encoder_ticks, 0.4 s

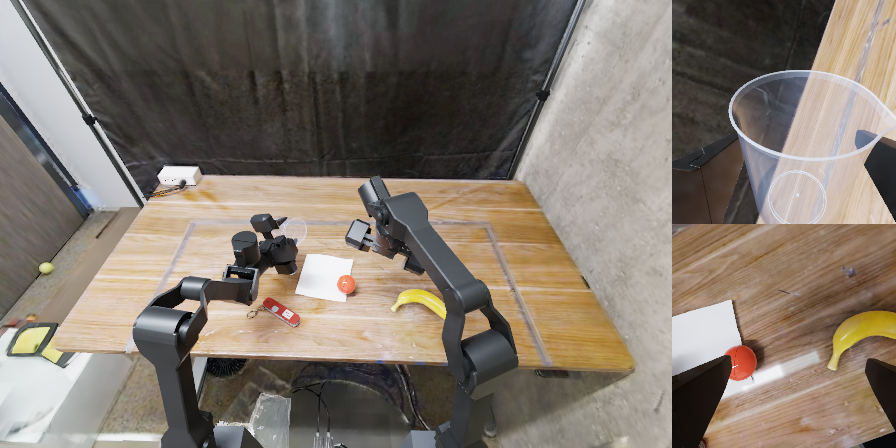R joints 21 106 104 -71 12 46, 393 -133 188, 35 -8 -93, -43 -90 -8, 86. L joints -9 113 54 51 16 67, 521 126 140, 90 -41 -13, -28 -33 -90, 68. Camera -87 -27 790, 70 2 -71, 2 -100 -1
2289,3249,3230,1244,2182,2568,86,1950,3332,2665,2630,2229,2815,68

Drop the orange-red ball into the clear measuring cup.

2399,3402,3185,1413,2166,2685,86,1951,3332,2664,2630,2229,2815,62
